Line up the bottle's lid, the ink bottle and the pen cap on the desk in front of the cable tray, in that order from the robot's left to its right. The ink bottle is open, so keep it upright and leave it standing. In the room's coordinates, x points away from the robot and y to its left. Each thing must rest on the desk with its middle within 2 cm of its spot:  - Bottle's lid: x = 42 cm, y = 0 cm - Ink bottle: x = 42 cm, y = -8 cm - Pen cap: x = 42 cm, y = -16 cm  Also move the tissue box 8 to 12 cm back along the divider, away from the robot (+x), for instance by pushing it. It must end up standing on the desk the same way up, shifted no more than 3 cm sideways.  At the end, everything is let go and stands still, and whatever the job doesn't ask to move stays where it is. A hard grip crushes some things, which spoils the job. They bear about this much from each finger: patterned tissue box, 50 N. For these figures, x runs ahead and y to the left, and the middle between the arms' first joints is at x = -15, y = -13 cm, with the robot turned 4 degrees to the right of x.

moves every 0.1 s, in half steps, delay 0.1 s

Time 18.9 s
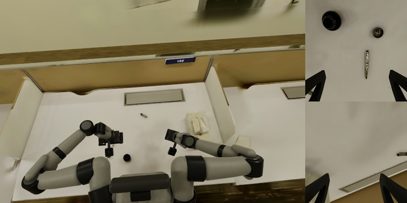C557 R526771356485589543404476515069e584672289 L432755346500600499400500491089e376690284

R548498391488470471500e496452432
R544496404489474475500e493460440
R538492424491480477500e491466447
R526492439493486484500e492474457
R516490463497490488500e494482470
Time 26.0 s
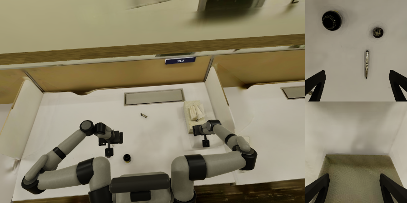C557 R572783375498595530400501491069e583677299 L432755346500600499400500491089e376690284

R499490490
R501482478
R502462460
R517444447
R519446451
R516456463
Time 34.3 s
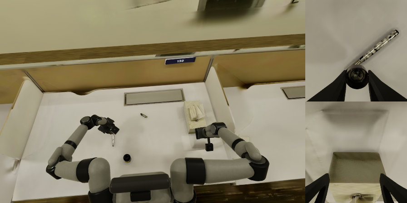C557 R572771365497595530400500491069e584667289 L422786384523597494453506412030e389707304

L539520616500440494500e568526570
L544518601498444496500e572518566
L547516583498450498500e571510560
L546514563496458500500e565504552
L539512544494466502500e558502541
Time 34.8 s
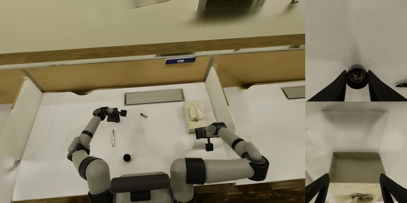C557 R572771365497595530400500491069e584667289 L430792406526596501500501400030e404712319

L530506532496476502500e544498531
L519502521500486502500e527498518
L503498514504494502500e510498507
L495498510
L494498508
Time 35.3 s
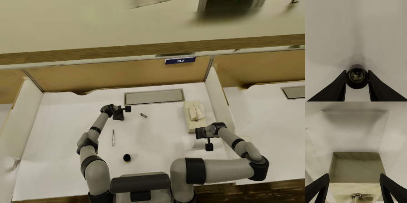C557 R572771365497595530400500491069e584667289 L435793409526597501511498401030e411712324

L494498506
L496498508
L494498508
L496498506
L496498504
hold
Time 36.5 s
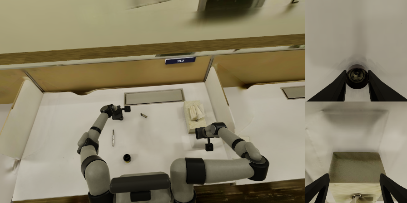C557 R572771365497595530400500491069e584667289 L434794410524597503512500401030e412712324

L506506496500500498521
L504486496498500498514
L504468496
L504444494
L501426490
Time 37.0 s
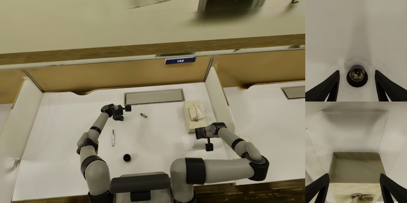C557 R572771365497595530400500491069e584667289 L435790410525597504513500401049e410710323

L501416482498502500533
L500414474498502500533
L500418460498502500519
L501422452
L503434446
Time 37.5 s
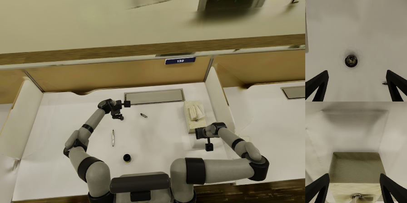C557 R572771365497595530400500491069e584667289 L437768405525597505512502401081e399701318

L505444444
L505460448
L503470456
L500486472
L501498488
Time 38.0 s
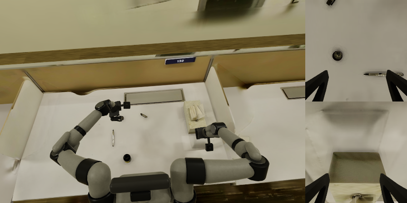C557 R572771365497595530400500491069e584667289 L438758395525597504512501401081e392693312

L502502494
L502502494
L502502496
L502502496
L502502496
hold
L500504492500504500500e498500498
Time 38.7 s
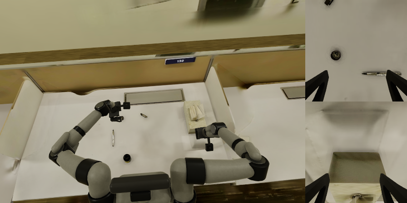C557 R572771365497595530400500491069e584667289 L438758394525597503512500401081e391693311

L503514480500514502500e493496490
L508530458502528504500e487494481
L512540437504540506500e482490473
L513546417504548504500e476486465
L516552395500552500500e474484458
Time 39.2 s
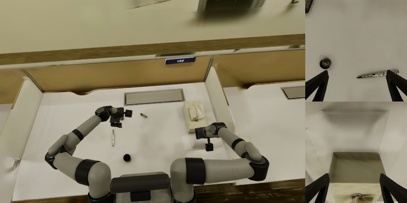C557 R572771365497595530400500491069e584667289 L442765381523597498484501401081e388691306

L521552373494554496500e475484454
L524544359492554492500e477482453
L526532355491550487500e479480453
L524520359489544483500e482480457
L523508377491536483500e486482463
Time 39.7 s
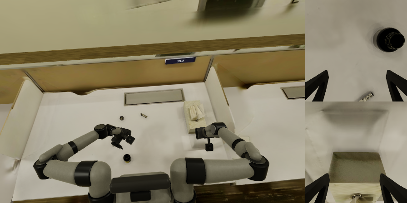C557 R572771365497595530400500491069e584667289 L449775345527594478442498419081e383686296

L515502407493526486500e490484471
L509500444497516490500e495492484
L501500480500506496500e498496492
hold
hold
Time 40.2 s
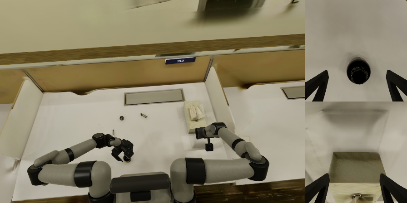C557 R572771365497595530400500491069e584667289 L451776332530591471432499426081e382684291

hold
hold
hold
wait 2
L496532504e503520510
L488590505e509554523
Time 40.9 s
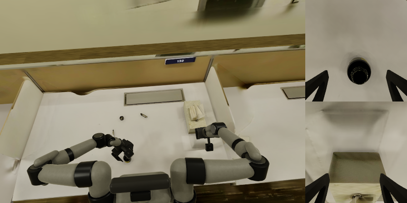C557 R572771365497595530400500491069e584667289 L451777333530591472431501427081e382686292

L486610501e511566525
L501564490e507542512
L510514495
L506496506
L504496508
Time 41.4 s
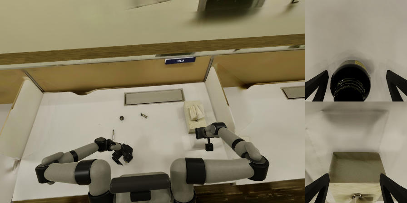C557 R572771365497595530400500491069e584667289 L449792331530591470432498427081e383693294

L504496508
L504498508
L502498504
hold
hold
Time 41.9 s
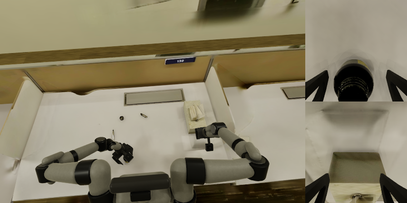C557 R572771365497595530400500491069e584667289 L449791332530591471432499427081e383693294

hold
L500500506
L501500512
L501500510498498500460
L500502502498498500460
L498502496498500502472
L498502496498500502492
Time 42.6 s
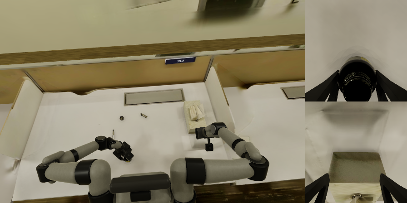C557 R572771365497595530400500491069e584667289 L450791334531591472432501426048e383693295

L498502496498500502492
L498502496498500502492
L498502498
hold
hold
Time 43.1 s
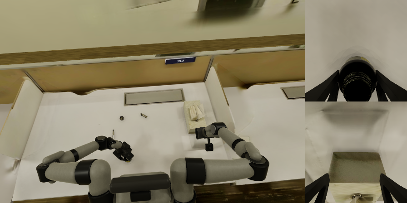C557 R572771365497595530400500491069e584667289 L450791334531591471432500427048e383693295

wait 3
L498478500
L498454502
L503428516
L500422528
L500434540
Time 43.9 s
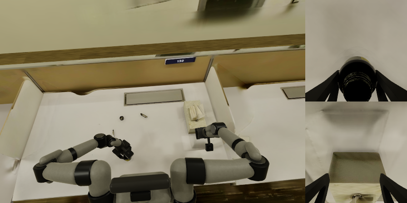C557 R572771365497595530400500491069e584667289 L450780336530590470432498426048e383689294

L503448544
L505474522
L504490508
L504498498
L502498498
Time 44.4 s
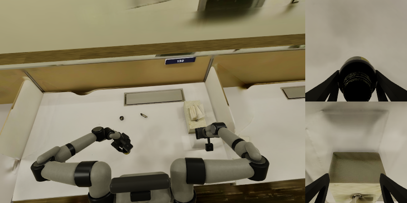C557 R572771365497595530400500491069e584667289 L450774342530591471433499426048e383686296

L504498498
L504498498
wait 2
L503500510502498498490e502502504
L504506540504488498490e507512514
L507514583506474498490e514524531
L513520627512458499490e523536545
L517522649512450497490e533542556
L521520661512444495490e542548563
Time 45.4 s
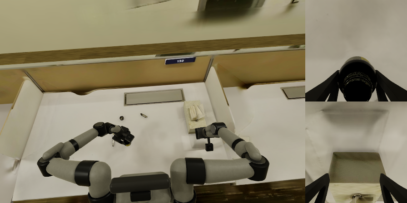C557 R572771365497595530400500491069e584667289 L451777364536592485454503411048e388691303

L518520667510436495490e552550565
L519518661508434492490e560550566
L518520645504434492490e567546562
L517524621498436494490e571542556
L519526595494440494490e571536550
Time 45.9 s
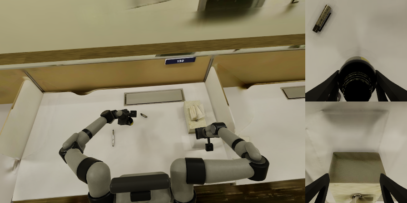C557 R572771365497595530400500491069e584667289 L451783402540591512511508401048e401702318

L520528569492448494490e566528542
L517528545490456495490e558522531
L514524527490468497490e545516523
L511514515494482500490e527510514
L506506506498492500490e512504505
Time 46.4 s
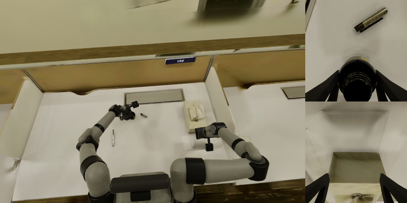C557 R572771365497595530400500491069e584667289 L455789412538591518543499410048e413707326

L498502504
L492502504
L492502504
L492502504
L494500504
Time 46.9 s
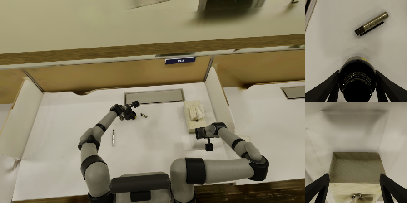C557 R572771365497595530400500491069e584667289 L455789413538591518544499410048e415707326

L496500502
hold
L498506500
L500510500
L500512500
L506510502
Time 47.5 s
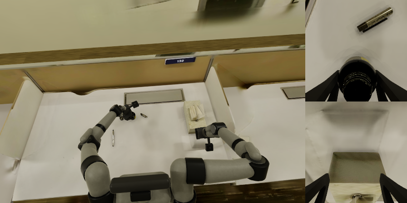C557 R572771365497595530400500491069e584667289 L454791412537591518546499411048e415708326

L508504504
L506504500
L504504498502502500527
L502504498502502500527
L502504498500502500519
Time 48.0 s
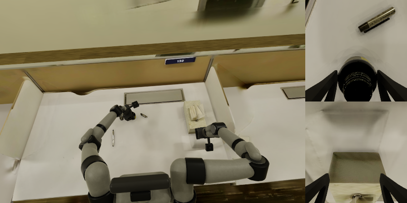C557 R572771365497595530400500491069e584667289 L454791413537591519546499411071e415708326

L506500498
L502476498
L500452498
L498420500
L490402501
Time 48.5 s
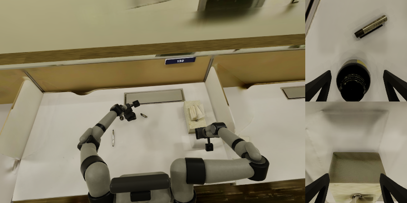C557 R572771365497595530400500491069e584667289 L456783413538590519545500411073e412705325

L485400485
L480404471
L470432460
L466452460
L476480473
